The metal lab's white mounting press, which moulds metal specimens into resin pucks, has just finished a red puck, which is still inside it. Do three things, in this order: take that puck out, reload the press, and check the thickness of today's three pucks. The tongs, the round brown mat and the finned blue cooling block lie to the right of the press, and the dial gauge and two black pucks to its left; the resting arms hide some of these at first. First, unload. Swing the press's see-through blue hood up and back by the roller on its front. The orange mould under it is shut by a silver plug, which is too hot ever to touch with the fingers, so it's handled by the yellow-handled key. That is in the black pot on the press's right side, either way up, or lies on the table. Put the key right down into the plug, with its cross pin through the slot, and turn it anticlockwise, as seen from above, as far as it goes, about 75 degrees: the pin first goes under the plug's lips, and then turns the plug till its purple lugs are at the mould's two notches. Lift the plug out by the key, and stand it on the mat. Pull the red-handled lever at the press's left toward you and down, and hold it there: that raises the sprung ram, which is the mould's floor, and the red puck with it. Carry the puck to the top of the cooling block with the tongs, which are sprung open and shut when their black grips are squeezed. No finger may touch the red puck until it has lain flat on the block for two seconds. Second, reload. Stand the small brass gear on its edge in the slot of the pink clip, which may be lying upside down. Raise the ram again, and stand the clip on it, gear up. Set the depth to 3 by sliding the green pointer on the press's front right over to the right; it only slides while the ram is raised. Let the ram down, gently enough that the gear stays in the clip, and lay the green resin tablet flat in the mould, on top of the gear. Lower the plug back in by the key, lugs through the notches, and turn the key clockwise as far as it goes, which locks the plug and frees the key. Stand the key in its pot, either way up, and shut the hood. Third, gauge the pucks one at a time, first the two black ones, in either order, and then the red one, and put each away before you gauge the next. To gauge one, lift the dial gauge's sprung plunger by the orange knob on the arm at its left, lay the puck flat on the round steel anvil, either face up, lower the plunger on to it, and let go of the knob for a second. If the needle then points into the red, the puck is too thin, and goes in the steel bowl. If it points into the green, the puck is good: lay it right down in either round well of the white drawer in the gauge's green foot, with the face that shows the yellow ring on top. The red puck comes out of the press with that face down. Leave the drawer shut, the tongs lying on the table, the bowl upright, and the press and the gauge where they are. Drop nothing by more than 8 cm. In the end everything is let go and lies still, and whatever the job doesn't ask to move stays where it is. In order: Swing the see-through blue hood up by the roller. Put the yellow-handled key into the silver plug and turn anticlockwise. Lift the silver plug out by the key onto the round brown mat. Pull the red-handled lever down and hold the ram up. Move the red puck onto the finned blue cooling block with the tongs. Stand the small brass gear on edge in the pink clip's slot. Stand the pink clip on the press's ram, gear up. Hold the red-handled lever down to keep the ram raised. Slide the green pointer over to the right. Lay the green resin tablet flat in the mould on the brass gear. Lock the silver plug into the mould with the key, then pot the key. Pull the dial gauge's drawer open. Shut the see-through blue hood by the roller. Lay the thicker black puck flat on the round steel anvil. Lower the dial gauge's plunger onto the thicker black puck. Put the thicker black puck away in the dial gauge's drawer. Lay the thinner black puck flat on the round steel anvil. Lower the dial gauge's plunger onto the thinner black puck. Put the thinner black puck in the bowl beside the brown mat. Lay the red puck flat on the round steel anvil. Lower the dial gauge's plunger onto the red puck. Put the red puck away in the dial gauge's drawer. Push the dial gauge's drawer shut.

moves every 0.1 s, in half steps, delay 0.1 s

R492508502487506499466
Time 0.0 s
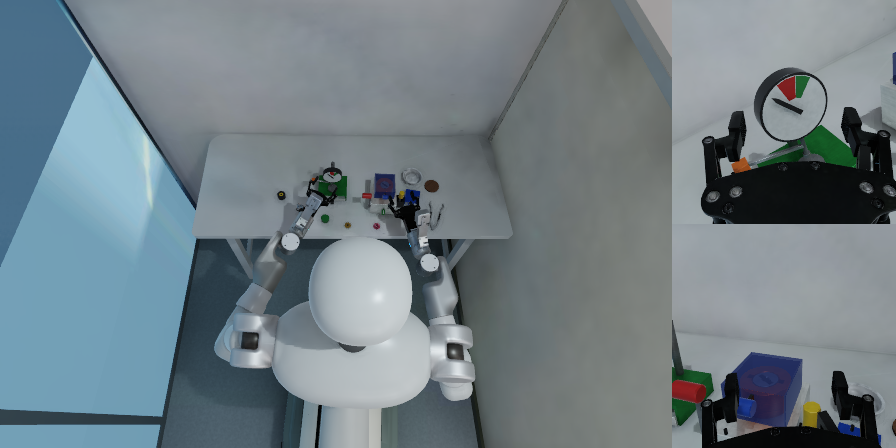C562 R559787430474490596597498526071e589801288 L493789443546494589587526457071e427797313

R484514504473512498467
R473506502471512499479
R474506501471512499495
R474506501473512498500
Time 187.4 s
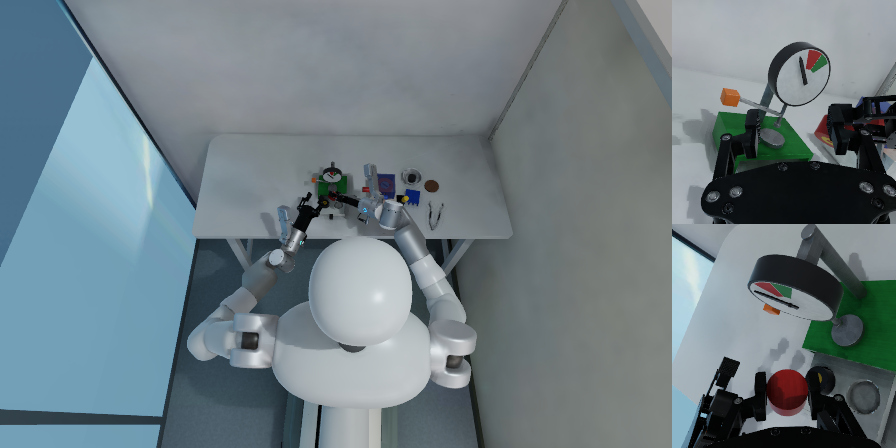C562 R499797437429542557566569531031e583787332 L484795433541477588577457453049e414790310

R492478481477504530490 L518490455509510466500e530526469
R492480481477502530490 L518490455509510466500e534528471
R494478482477502530490e493510489 L515490455509510466500
R496480484478502529490e496510488 L515490455509510466500
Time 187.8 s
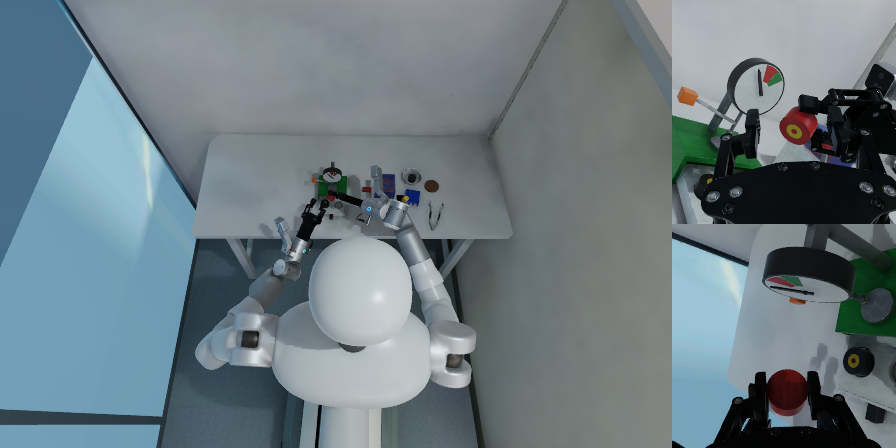C562 R497792433421534551548586516031e580790329 L487790423539459582560443443049e419795305

R496482484479502527490 L516490458508508467500
R495484485481502524490 L516492463507508474500
R495488490487502518490 L510496471505506480500
R495486490486502520490 L506502487503504490500
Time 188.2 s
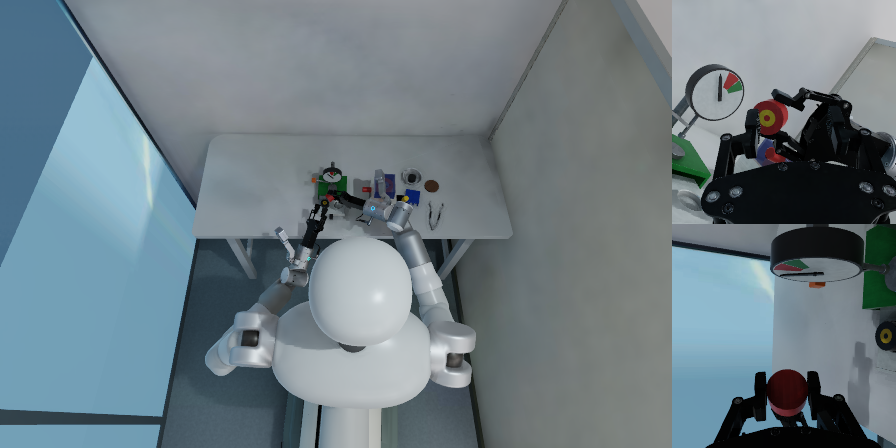C562 R497788430416526548532595504031e579792327 L489787416533446578544436437049e425798302

R494486487483502520490e505504491 L505508496
R496488488484502518490e511502493 L502506497
R500500493493500508490 L504504498
R497498493493500508490 L504504498
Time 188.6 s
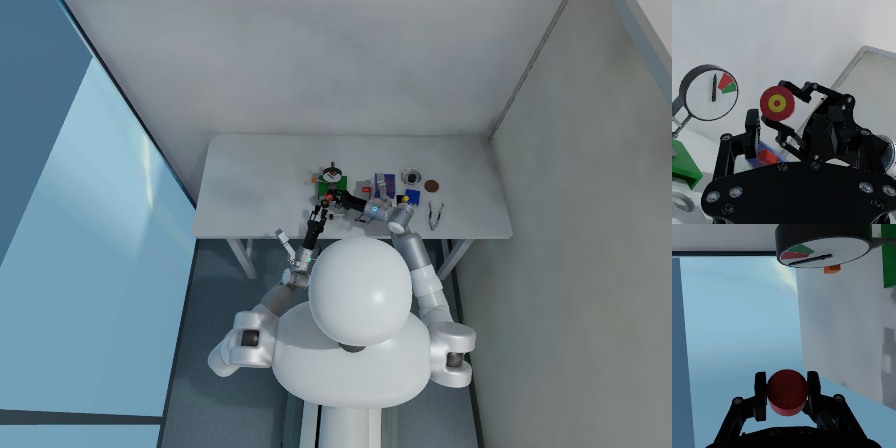C562 R496785428414520547520598495031e579793325 L489787416533446577543436436049e426799302

R496494491490500513490 L504504498
R496492491489502514490 L502504497
R496492491487502513490e505504491 L502504497
R494494494492500509490e510500499
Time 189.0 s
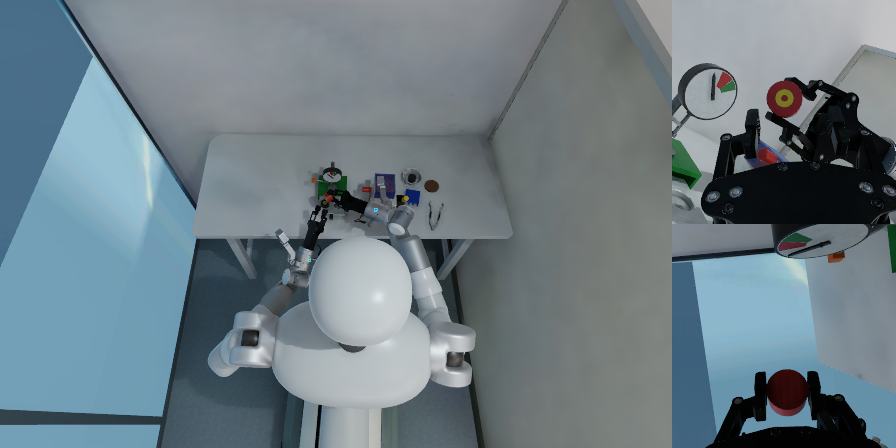C562 R495783427412515546509599486031e579794324 L489787416534446577543436436049e426799302

R497502498
R498502499
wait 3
L503486518
L507472535
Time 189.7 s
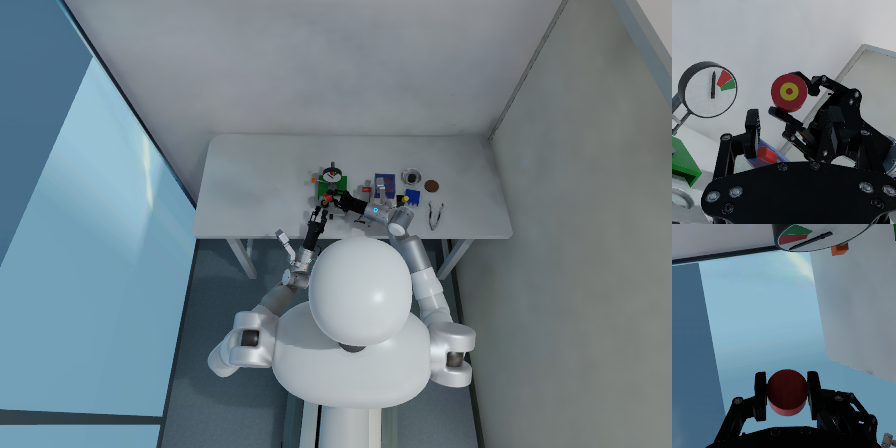C562 R495783426412515546509599486031e580793324 L490787417534446577543436436049e426799303

L510464541
L513468541
L509482524500498500471
L504492509500498500471
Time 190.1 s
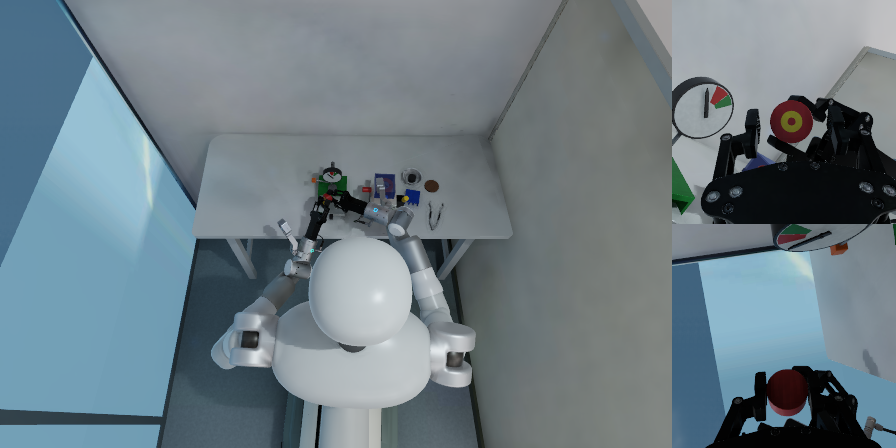C562 R495783426412515546509599486031e580793324 L492782424534446577543436436040e427798307

L501498503498500499481
L502496501500500500490
L502496501500500500490
L500496500500500500490
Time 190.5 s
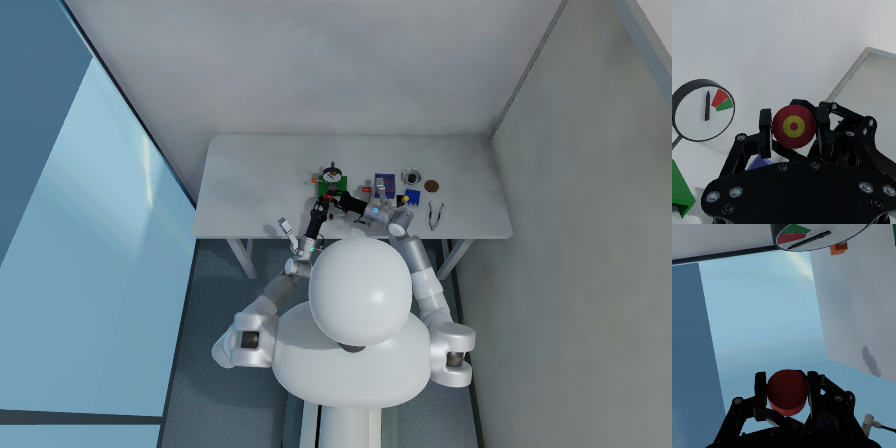C562 R495783426412515546509599486031e580794324 L492782424534446577543436437031e428798308

hold
hold
hold
hold
R500500500500500500516
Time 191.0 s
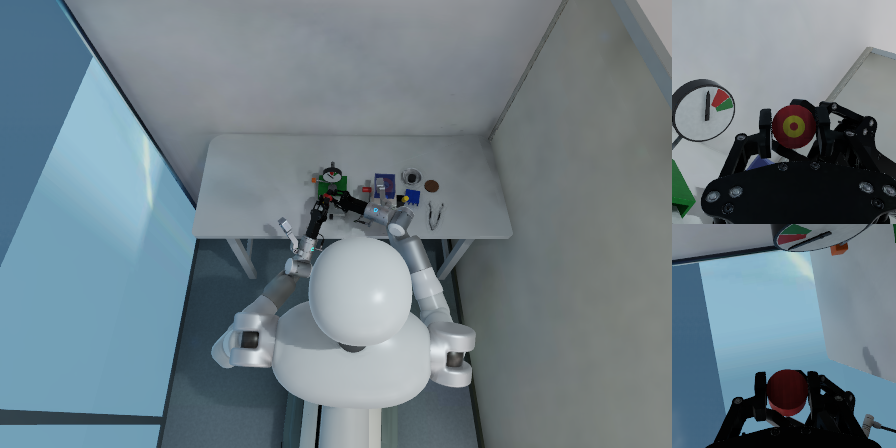C562 R495783426412515546509599486031e580794324 L492782424534446577543436437031e428798308

R500500500500500500516
R500500500500500500511
L499504502
hold
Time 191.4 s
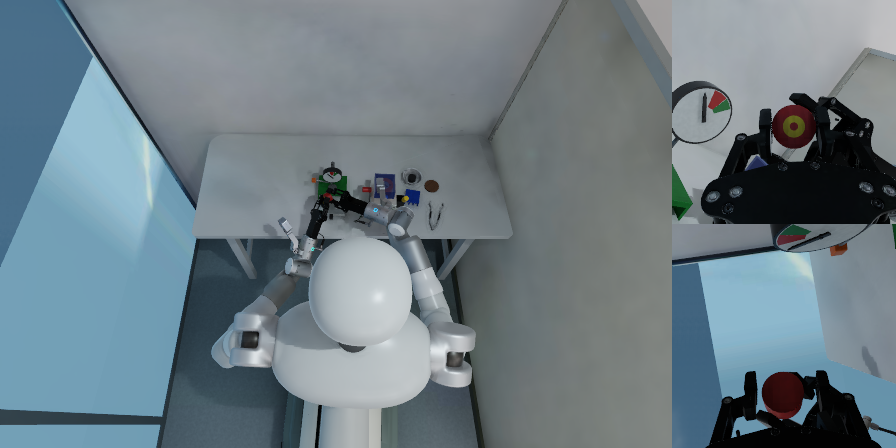C562 R495783426412515546509599486045e580793324 L492781424534446577543436436031e428798308

hold
hold
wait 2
R524496487
R550492474501500498500
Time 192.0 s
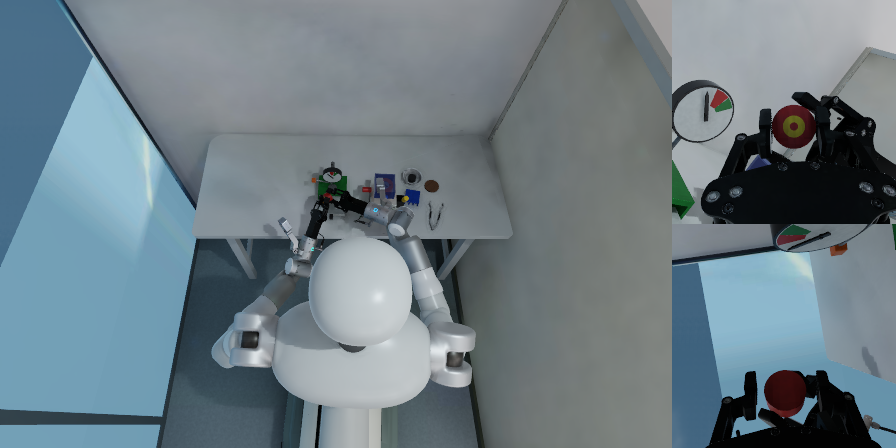C562 R496783425412514545509599485045e582794323 L492782424534446577543436437031e428798308

R552498480514500485500
R537500485526498476500
R525500489529498475500 L505512508488496512490
R517504491527498474500 L510524515477494523490
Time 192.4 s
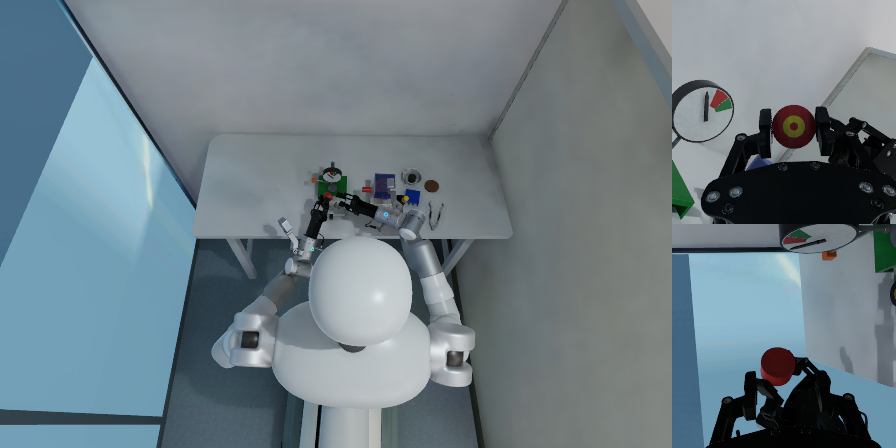C562 R506783422415520548523597500045e588794320 L492783425534450580546435440031e426798308

R514504492527496474500 L512526512475494527490
R514504492528496473500 L512528512475494527490
R516502493528496473500 L512526512473494526490
R514500492529496475500 L511522513475492527490
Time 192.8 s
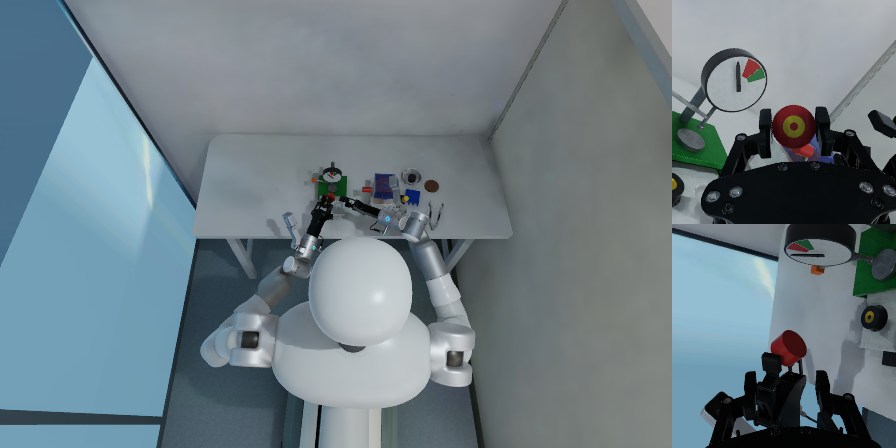C562 R509785421418527551542589520045e594792319 L495790428537475589562435456031e420795309

R515502495529496475500 L512522514475492527490
R512504491527496474500 L512522514476494525490
R514504492528496473500 L511520513476494525490
R514502492527496474500 L511522513475492527490
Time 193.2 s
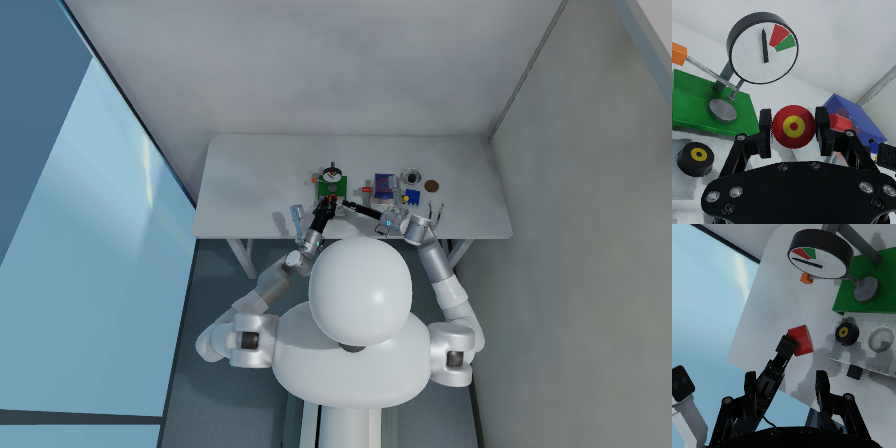C562 R513786420423532555558572538045e600790317 L497796432535502594576442473031e418793313

R514502492527496474500 L512520514475494527490
R514502492528496473500 L514518515476494525490
R513502494528496473500 L513516517477492526490
R511502493527496474500 L514518515476494525490
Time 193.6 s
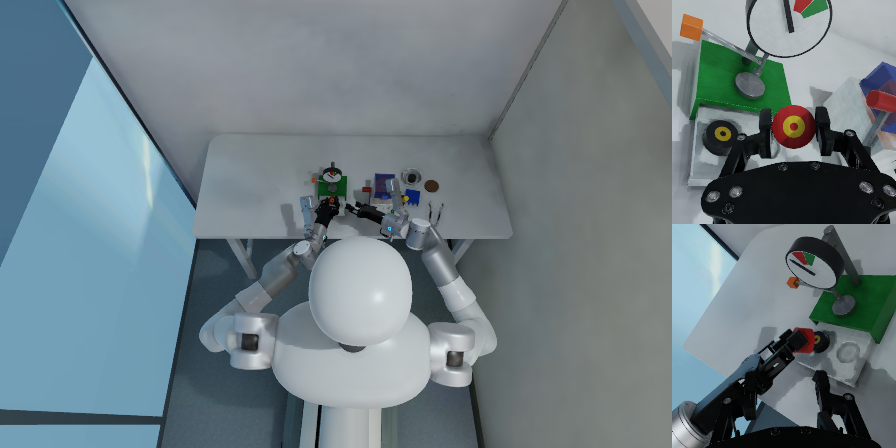C562 R516787419429535561569550552045e606787316 L499803435527527593588455488031e422792320

R512502491527496474500 L513520517476494525490
R514504492527494474500 L510522518475492527490
R514504492527494474500 L514522515475492527490
R514504492527496474500e522488487 L515518518476492525490e565498546
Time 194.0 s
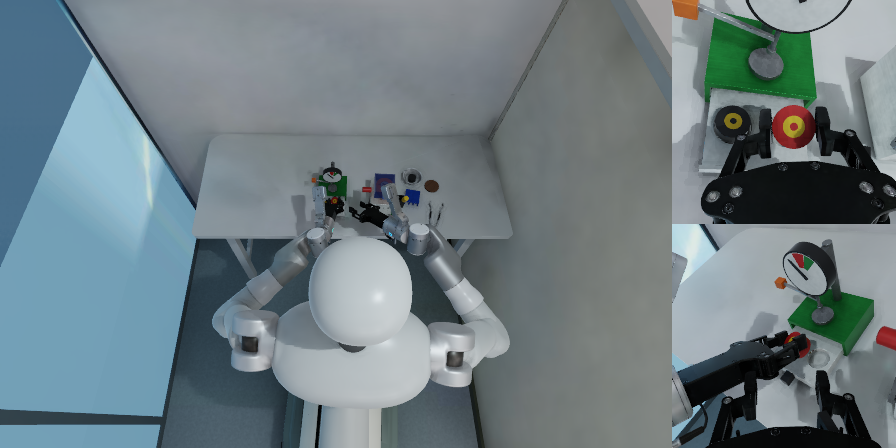C562 R520789418434536566575524562045e612783314 L501809438514549586596472500031e431791330

R511502490526496476500e519490488 L513518517477492523490
R508504491521496480500 L510514515481494519490
R507504492516496484500 L507510511486496515490
R501502494510498492500 L503506507492496509490
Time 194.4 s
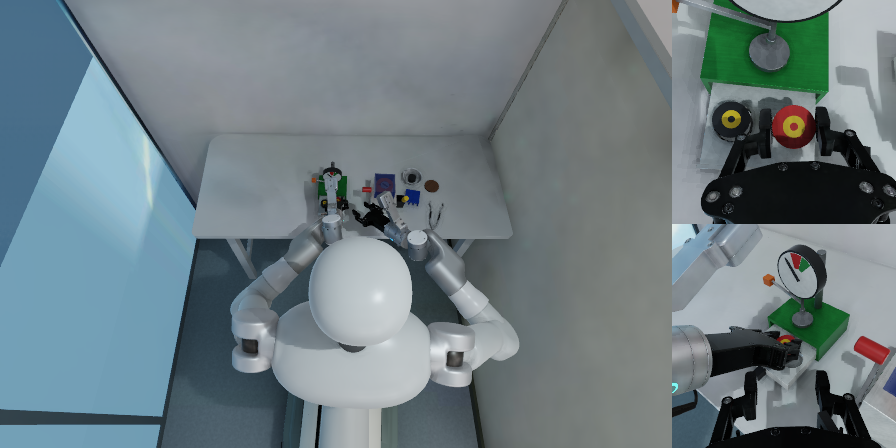C562 R523789417438534571576502565045e615781313 L503813440503562578599487507031e441790337

R498498496 L504506505493496508490
R498498499 L501512505489496510490e536498510
L503510507488498512490e541496513
L503510507488496512490
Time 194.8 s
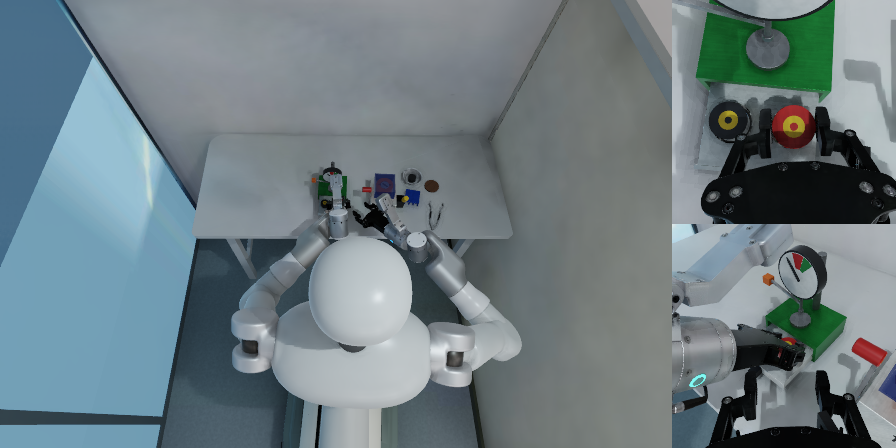C562 R522789417439534571576500565045e616780312 L504815441497568573599495509031e447788340

L501506505489496510490
L501502503494498506490
L498498503
L495500501
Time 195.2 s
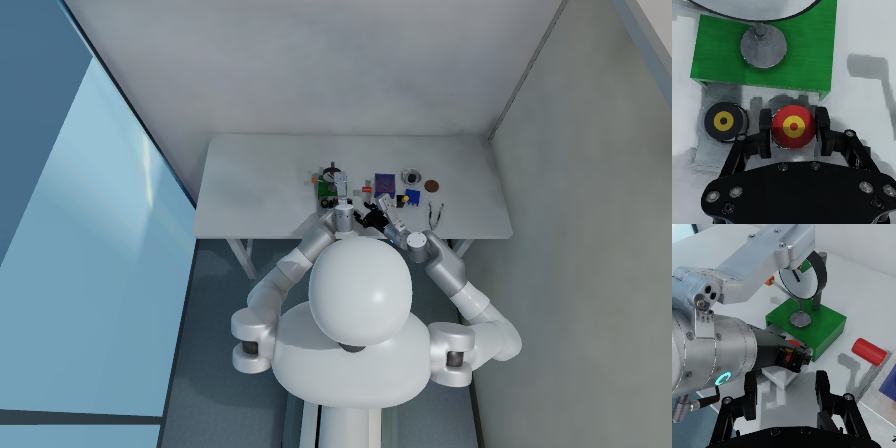C562 R522789417439534571576500565045e616780312 L505816442493571570599499510031e452787342

L496500500
L496500500
L496500500
hold
hold
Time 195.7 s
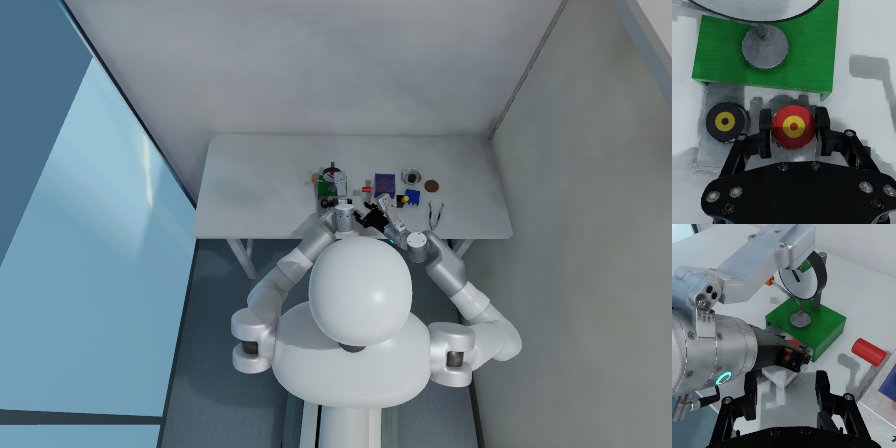C562 R522789417439534571576500565045e616780312 L504816442493571570599500511031e452787342

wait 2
L498506499
L498512499
L498510499
L501512498
L503514499
